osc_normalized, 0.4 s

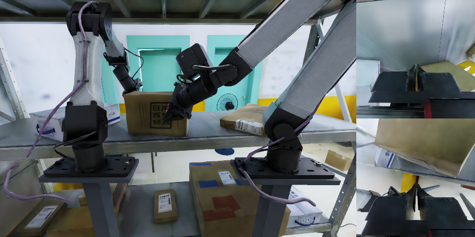R 161 61 98, 65 60 -47, 28 -76 -58, 3. L 415 230 81, 27 -36 -89, -6 -93 36, 2. Camera -308 3 241, 95 3 -30, 3 -100 -1

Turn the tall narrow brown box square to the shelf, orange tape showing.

[0.018, -0.022, -0.072, 0.004, -0.031, -0.053, 0.94, -0.007, -0.017, -0.030, -0.008, 0.051, -0.022, 0.95]
